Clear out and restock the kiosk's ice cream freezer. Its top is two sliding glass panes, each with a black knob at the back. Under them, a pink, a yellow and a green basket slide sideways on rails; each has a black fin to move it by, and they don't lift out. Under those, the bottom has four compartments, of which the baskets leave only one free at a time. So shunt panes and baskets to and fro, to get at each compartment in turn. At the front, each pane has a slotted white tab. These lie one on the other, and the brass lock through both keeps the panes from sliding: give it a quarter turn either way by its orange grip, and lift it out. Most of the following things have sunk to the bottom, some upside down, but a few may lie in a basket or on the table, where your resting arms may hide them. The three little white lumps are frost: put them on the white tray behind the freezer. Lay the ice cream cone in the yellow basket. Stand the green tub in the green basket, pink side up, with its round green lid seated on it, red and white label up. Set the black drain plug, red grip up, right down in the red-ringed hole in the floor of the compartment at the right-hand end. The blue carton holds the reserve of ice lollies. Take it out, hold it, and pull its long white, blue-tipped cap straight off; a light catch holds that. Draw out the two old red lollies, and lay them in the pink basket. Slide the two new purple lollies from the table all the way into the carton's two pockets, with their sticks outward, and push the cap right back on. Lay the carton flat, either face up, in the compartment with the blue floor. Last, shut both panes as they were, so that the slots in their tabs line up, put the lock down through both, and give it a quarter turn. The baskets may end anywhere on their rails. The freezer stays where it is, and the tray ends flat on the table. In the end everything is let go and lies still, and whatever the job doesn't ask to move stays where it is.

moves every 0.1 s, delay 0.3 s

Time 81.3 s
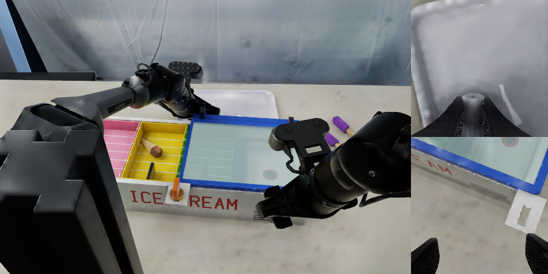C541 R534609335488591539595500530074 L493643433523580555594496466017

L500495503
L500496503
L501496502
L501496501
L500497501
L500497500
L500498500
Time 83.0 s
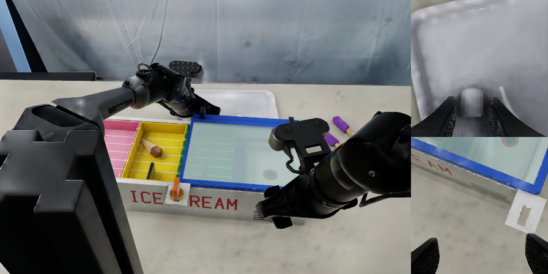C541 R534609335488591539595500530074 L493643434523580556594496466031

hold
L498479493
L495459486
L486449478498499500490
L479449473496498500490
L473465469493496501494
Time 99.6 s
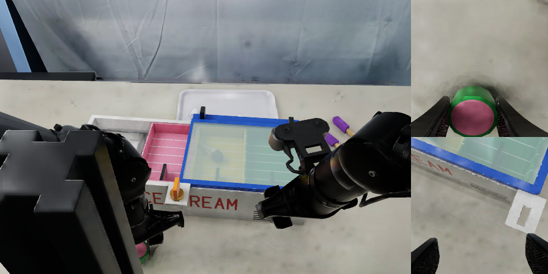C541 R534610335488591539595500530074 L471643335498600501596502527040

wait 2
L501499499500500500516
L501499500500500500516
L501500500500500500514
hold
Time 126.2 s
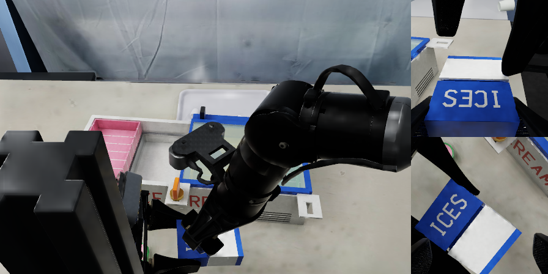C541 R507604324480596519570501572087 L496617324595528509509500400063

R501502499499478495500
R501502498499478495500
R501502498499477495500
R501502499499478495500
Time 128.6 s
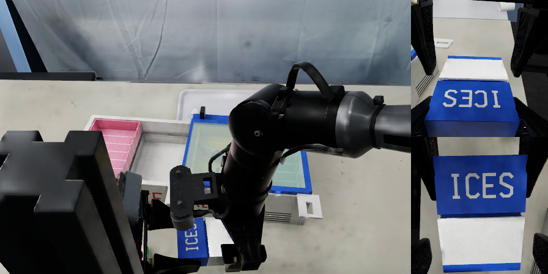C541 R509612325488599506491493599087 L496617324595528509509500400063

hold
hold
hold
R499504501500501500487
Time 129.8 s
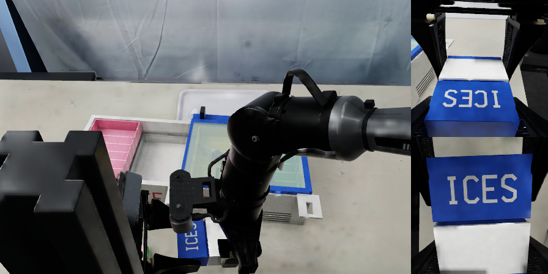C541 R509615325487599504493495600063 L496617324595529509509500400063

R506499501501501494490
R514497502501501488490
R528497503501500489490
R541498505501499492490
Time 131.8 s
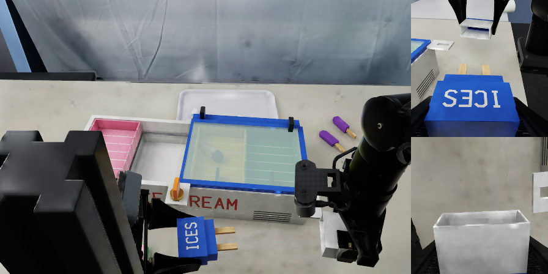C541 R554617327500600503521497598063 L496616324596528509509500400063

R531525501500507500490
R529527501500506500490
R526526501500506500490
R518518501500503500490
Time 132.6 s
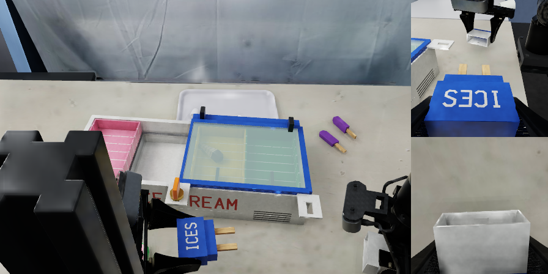C541 R573631327500600502537498593063 L496616324596528509509500400063

R502512500500500501490
R502510499
R501510498
R501509498
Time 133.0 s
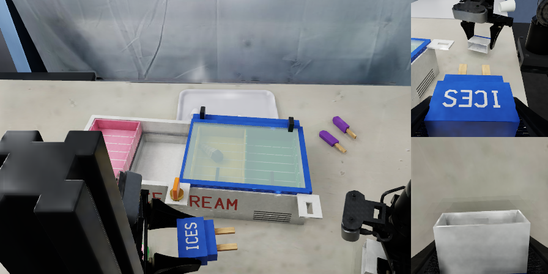C541 R574636327500600502537498593063 L496616324596528509509500400063

R501509498
R501507498
R500504498
R500502498
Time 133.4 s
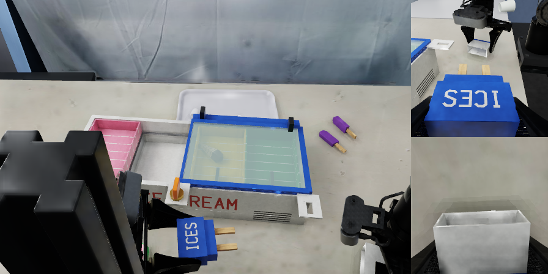C541 R574640328500600502538498593063 L496616324596528509509500400063

R500501498
R500501497
R500500497
R500500498
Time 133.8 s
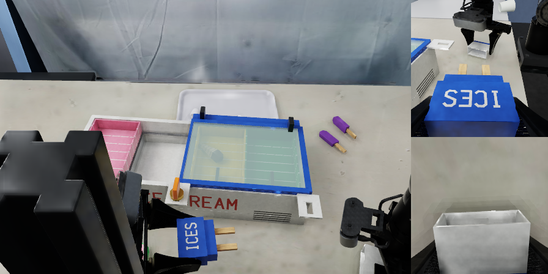C541 R575641328500600503538498592063 L496616324596528509509500400063

hold
hold
R500500500500500500516
R500500500500501500516
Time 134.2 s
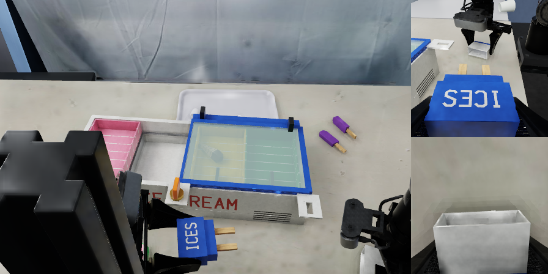C541 R575642327500600502537498593063 L496616324596528509509500400063

R500500500500501499514
hold
hold
hold
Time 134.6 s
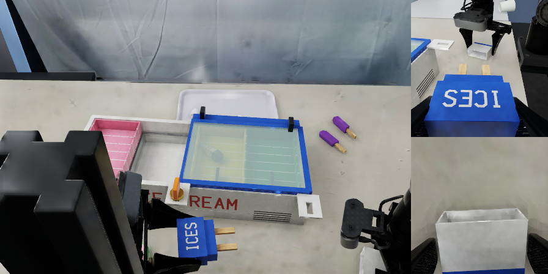C541 R575642327499600502537498593077 L496616324596528509509500400063

hold
R498480499500499500500
R497460499
R483451499500495502460
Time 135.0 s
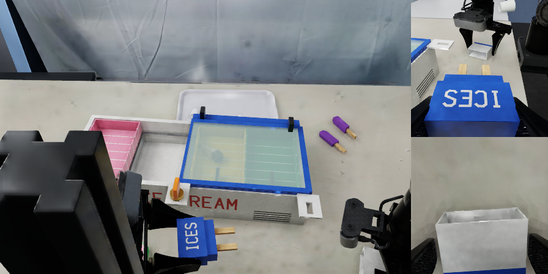C541 R575642327499600502539498592078 L496616324596528509509500400063

R469452499500492503460
R458456498500490504460
R454459498501490505477
R449461499501490506489
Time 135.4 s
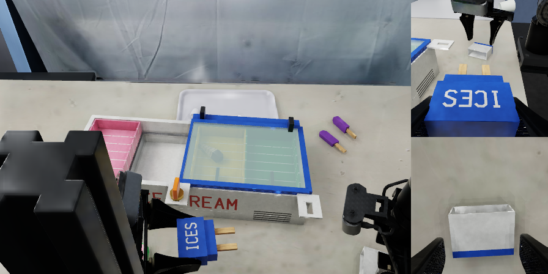C541 R572631328499600504536497593054 L496616324596528509509500400063

R447463500501490506500
R449469500501491506500
R453474499501492506500
R459479499501493505500
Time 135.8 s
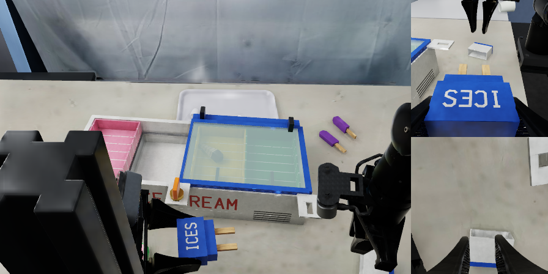C541 R559620328496600504524497597021 L496616324596528509509500400063

R458482500501492505500
R456485500501492505500
R458487500501492505500
R457490500501492505500
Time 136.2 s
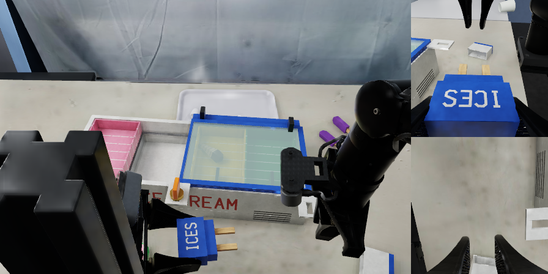C541 R543611328490599505512496599021 L496616324596528509509500400063

R456492501501492505500
R458493502501493505500
R468494503501495505500
R473496502501497504500
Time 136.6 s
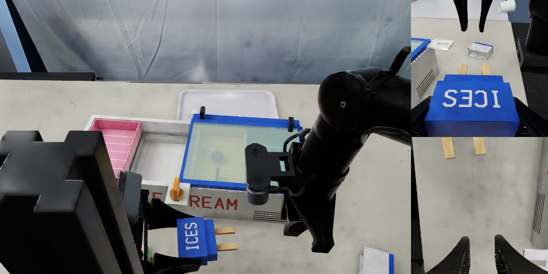C541 R530608328486599504502496600021 L496616324596528509509500400063

R475498502501499503500
R476498502
R479498502501500503500
R482497502
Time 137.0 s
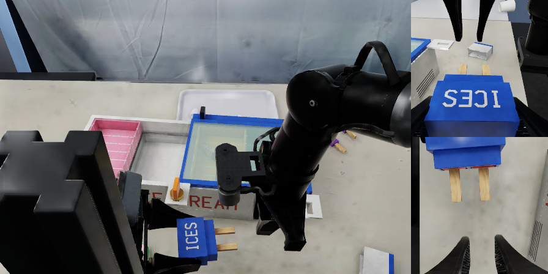C541 R521608328483599503495496600021 L496616324596528509509500400063

R484497503
R485497503
R485497503
R486497503501499502500
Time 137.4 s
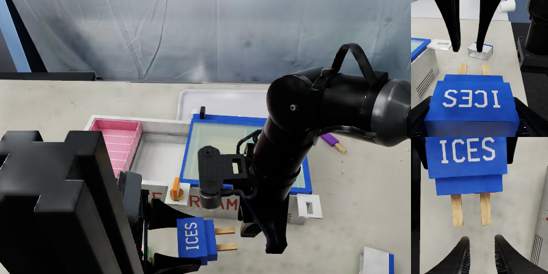C541 R516608328482598503495496600021 L496616324596528509509500400063

R488497503
R491497503
R493496503
R494496503
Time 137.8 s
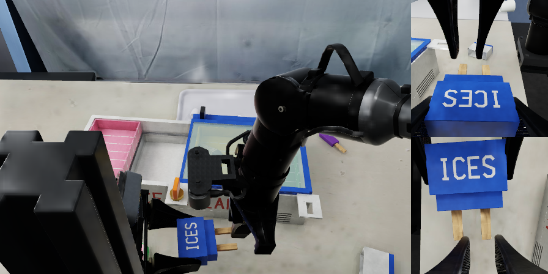C541 R513609327482598503495496600021 L496616324596528509509500400063

R494496503
R495496503
R496497503
R497498502
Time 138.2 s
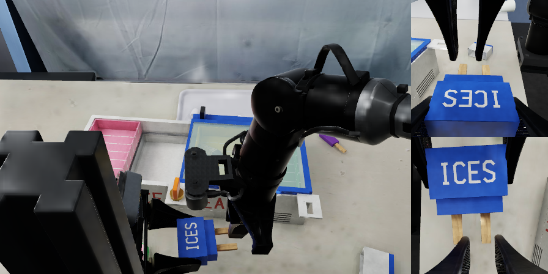C541 R512609328482598503494496600021 L496616324596528509509500400063

hold
hold
hold
hold
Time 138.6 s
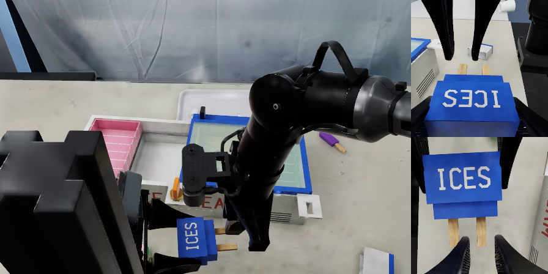C541 R511608328481598504494495600021 L496616324596528509509500400063

R497508500
R495517500499499501500
R496518500
R499517498
R501511498
R502507497
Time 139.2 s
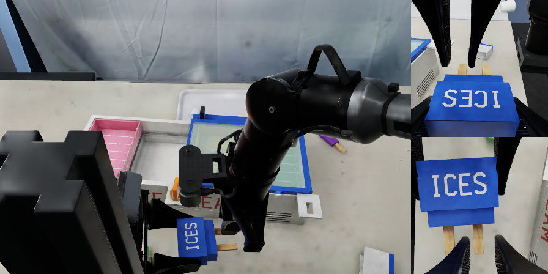C541 R509610329480598504495495600021 L496616324596528509509500400063

R503504497
R503504497
R503504497500499499480
R503503497500499499480
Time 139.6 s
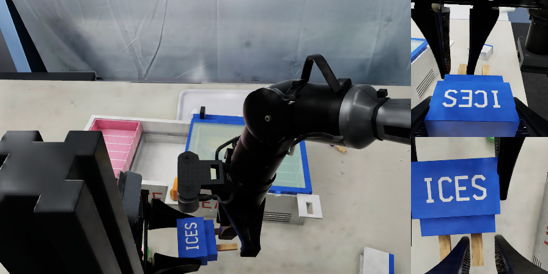C541 R509613329479598504495495600021 L496616324596528509509500400063

R502502498500499500493
R502501500500499500493
R502501500500500500493
R502500500
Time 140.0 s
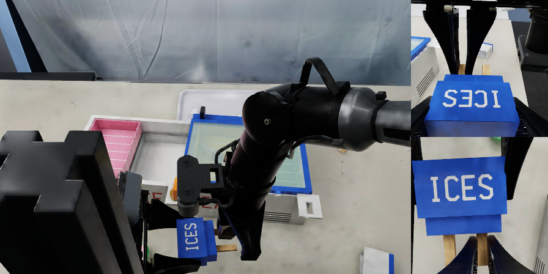C541 R509614328479598503494495600008 L496617324595529509509500400063

hold
R516500502
R530500503
R539500504
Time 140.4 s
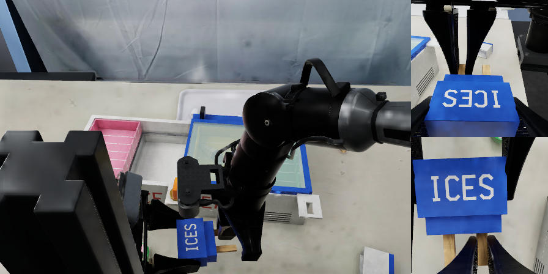C541 R509614328479598503493495600008 L496617324595529509509500400063

R542500504
R529493515501502499493
R516487524503505500493
R497481531504508501493
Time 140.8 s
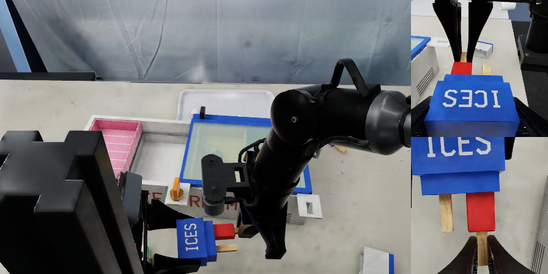C541 R516614329479598504494495600008 L496617324595529509510500400063

R485479535504510501493
R481481533503510501493
R479482532503511501493
R477483531503511501493
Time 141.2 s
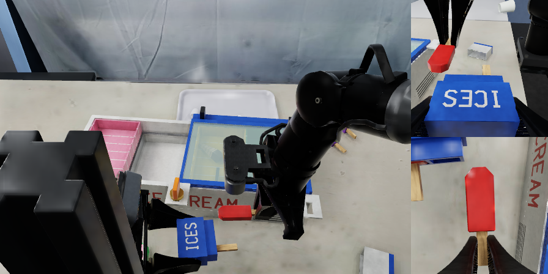C541 R522610337478597508500491600008 L496616324596528509509500400063

R477484529503510501493
R475484529503510502493
R473484530503511502493
R474485528503510502493
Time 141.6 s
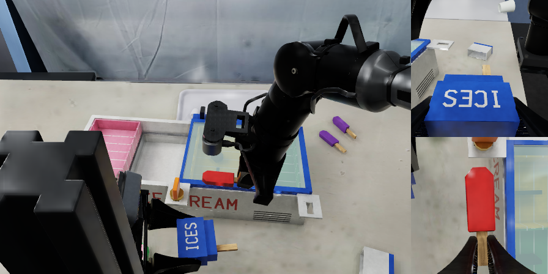C541 R516605347478596514513488598008 L496616324596528509509500400063

R473487528503511503493
R471487529503512503493
R471488527503512503493
R469489528503512504493
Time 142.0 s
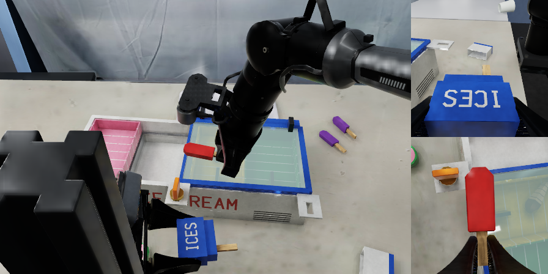C541 R508601357477595520525486596008 L496616324596528509509500400063

R467491528503513504493
R469492526502512504493
R467494526502513505493
R464496525502514505493
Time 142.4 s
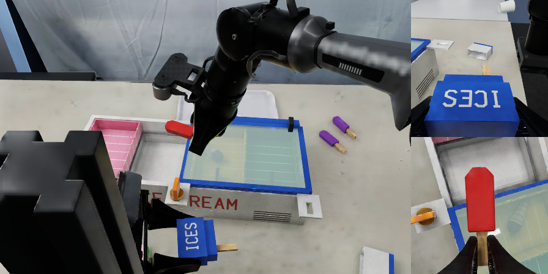C541 R499599366477594526538484591008 L496616324596528509509500400063

R466497523502513505493
R465500522501514506493
R463503520501515506493
R465504518501514506493
